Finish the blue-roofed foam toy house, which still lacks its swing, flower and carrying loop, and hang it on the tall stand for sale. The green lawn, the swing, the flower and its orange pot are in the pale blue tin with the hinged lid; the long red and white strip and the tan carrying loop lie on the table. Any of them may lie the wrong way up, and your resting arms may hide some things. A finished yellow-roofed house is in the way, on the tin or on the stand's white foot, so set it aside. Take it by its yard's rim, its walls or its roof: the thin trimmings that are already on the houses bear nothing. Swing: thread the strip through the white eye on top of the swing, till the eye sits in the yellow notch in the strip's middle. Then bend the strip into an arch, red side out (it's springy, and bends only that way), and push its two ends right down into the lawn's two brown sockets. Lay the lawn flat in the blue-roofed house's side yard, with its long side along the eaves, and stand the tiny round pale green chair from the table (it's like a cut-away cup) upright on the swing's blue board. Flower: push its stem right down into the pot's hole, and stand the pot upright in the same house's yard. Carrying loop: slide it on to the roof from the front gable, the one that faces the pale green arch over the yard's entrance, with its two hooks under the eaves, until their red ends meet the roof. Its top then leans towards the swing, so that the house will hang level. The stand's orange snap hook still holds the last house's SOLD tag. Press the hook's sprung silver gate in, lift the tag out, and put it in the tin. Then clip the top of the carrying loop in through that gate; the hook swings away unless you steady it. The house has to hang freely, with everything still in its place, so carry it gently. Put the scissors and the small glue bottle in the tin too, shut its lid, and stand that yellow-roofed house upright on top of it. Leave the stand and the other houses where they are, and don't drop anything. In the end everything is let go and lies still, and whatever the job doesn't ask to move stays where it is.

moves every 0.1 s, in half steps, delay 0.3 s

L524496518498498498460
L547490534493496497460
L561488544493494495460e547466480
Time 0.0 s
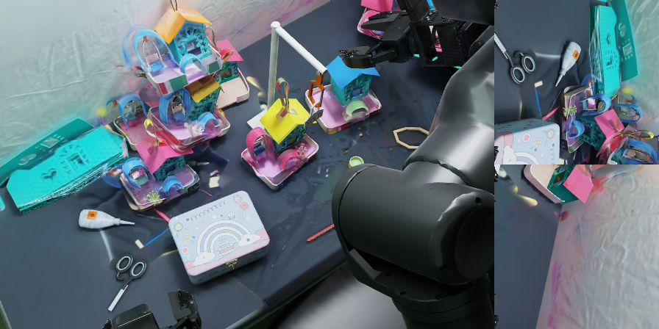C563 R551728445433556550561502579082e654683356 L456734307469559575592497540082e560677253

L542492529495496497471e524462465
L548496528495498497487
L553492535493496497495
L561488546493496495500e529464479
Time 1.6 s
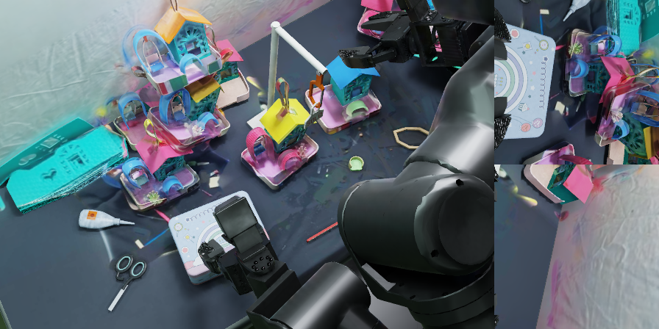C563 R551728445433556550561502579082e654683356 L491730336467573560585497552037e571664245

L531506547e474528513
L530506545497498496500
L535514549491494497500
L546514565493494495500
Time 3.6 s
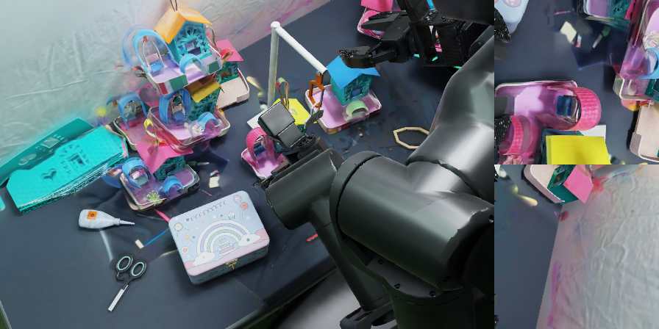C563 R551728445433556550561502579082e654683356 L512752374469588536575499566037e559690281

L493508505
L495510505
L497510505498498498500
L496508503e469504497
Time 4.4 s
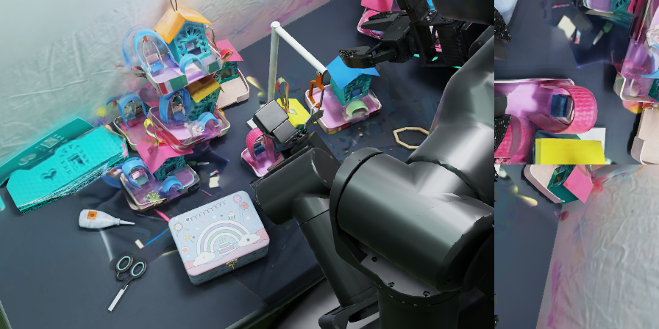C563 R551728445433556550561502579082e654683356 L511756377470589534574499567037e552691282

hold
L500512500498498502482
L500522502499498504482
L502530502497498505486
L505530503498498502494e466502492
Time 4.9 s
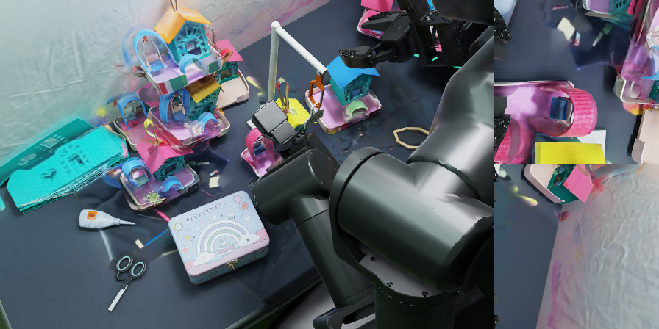C563 R551728445433556550561502579082e654683356 L510757377469589534574500567035e550691281

L505518505e457502487
L498516500
L499516506
L501518504
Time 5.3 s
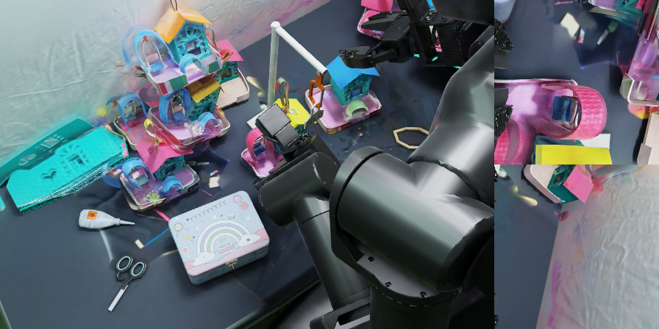C563 R551728445433556550561502579082e654683356 L511762378467589532572502569020e547692280

L501514506e469500497
L503508506e462500494
L496508503
L501508504
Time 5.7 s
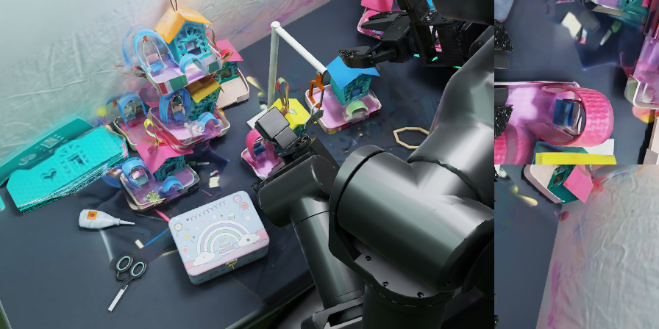C563 R551728445433556550561502579082e654683356 L511765378466589532572503569019e543692280

L500510502
L501510504e475498498
L503506504e471498497
hold
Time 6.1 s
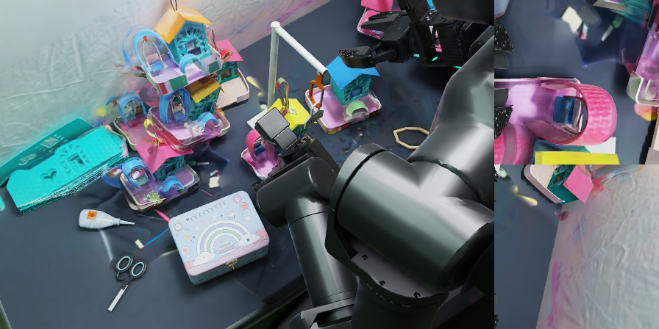C563 R551728445433556550561502579082e654683356 L510766379466589532572503569019e539692279

hold
L500502500498500500480
L498502498498500500481
L500500500500500500487
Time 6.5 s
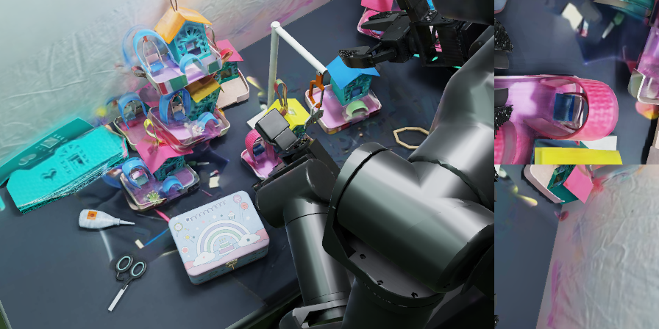C563 R551728445433556550561502579082e654683356 L511767379467589532573502569019e536691279

hold
hold
hold
hold
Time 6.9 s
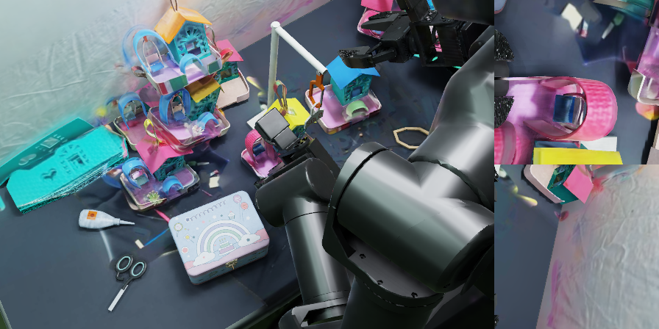C563 R551728445433556550561502579082e654683356 L510767379467589532572503569003e536691279

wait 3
L500486498
L501472496
L494456491502500498498
L490448488503498495498e482494481
L470442479e476492478
L457440475
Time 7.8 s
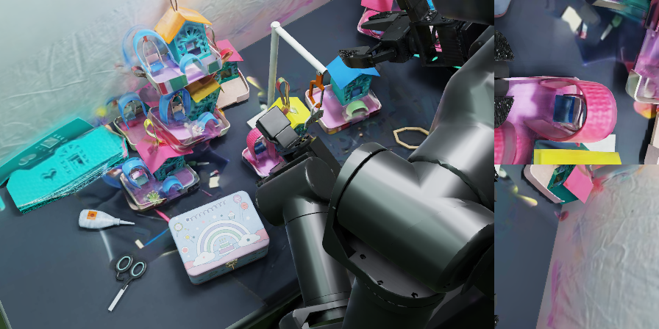C563 R551728445433556550561502579082e654683356 L511764379467589532573502568002e535691278

L448442469500496502498
L447446463500494502498
L454460449500494502498
L459472438500494502498
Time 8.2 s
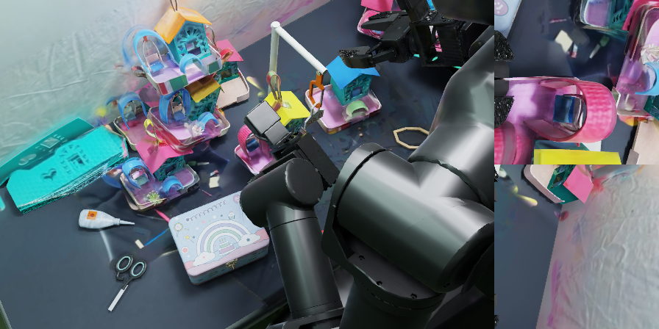C563 R551728445433556550561502579082e654683356 L506753374469589533572500569002e532690274

L476486454
L482488454500496500498
L482488444502494498498
L480492443502494498498
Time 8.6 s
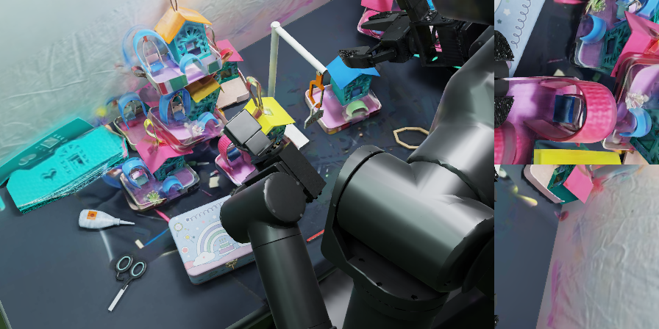C563 R551728445433556550561502579082e654683356 L497746363466589531569502572002e530686265

L479492441502494500498
L481490438502494500498
L482492442
L478492443500494500498
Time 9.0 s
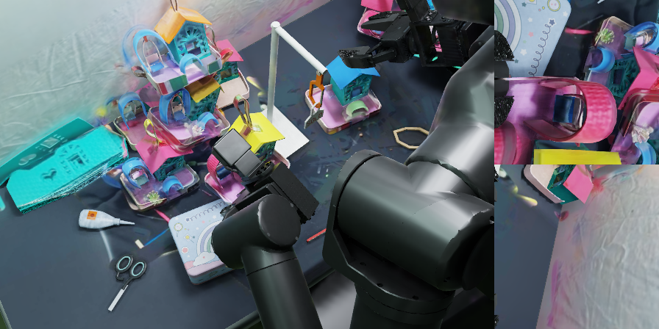C563 R551728445433556550561502579082e654683356 L494744353466589530567501574002e530682256

L473492438500492500498
L476492443502494500498
L470494446502492498498
L460496444500488500498
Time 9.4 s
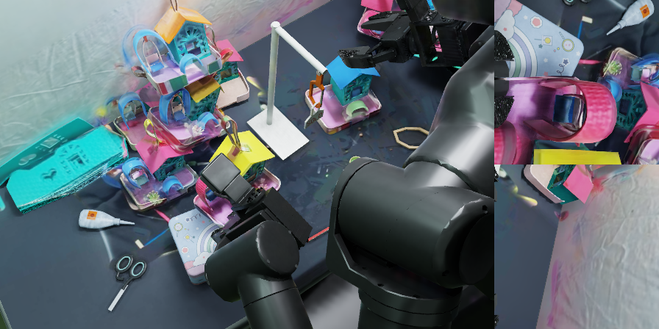C563 R551728445433556550561502579082e654683356 L489743341464589528564501577002e531674246

L459496450500488500498
L456498455502488500498
L448500456502486500498
L446500457500486500498
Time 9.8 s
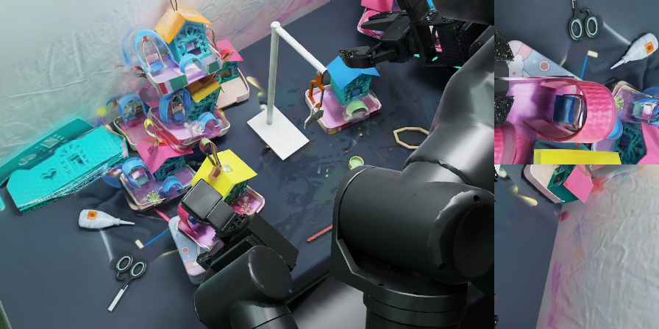C563 R551728445433556550561502579082e654683356 L482742329463589526559501581002e532668239

L446500459502484500498
L442500459502484500498e504502501
L442500459502484500498
L440500462502484500498
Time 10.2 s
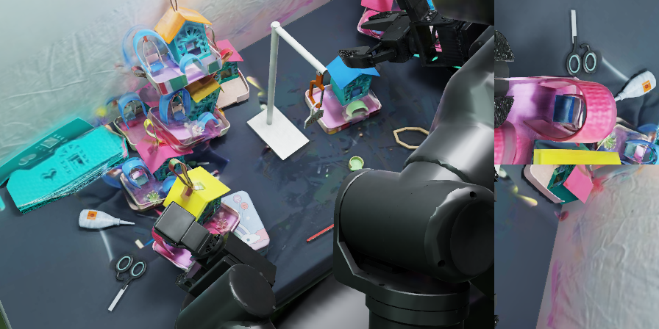C563 R551728445433556550561502579082e654683356 L471742319460589522550501587002e533665237

L439500462502484500498
L439500466502484500498
L436504471502486502498
L432510473502486502498
